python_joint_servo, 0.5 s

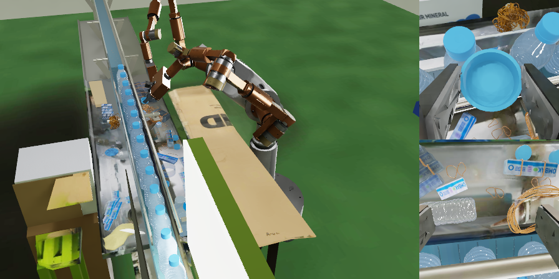R joints -45 -80 126 -118 0 -63 65, 570 -210 246, -11 15 -98, 21 97 13, 57. L joints 91 -81 -149 -89 89 -53 102, 685 -22 316, 60 -32 -73, -40 -91 8, 30. Base. Camera 1170 1593 1222, -37 -74 -56, -89 45 0
right.servo_j([-0.790, -1.393, 2.203, -2.066, 0.006, -1.092, 1.138])
right.gripper.move(0.057)
left.servo_j([1.587, -1.418, -2.609, -1.561, 1.548, -0.921, 1.773])
left.gripper.move(0.030)
base.move(0.000, 0.000, 0.000)

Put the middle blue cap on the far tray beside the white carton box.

right.servo_j([-0.983, -1.708, 2.297, -1.917, 0.130, -0.930, 1.231])
right.gripper.move(0.056)
left.servo_j([1.769, -1.386, -2.614, -1.152, 1.348, -0.974, 2.148])
left.gripper.move(0.019)
base.move(0.000, 0.000, 0.001)
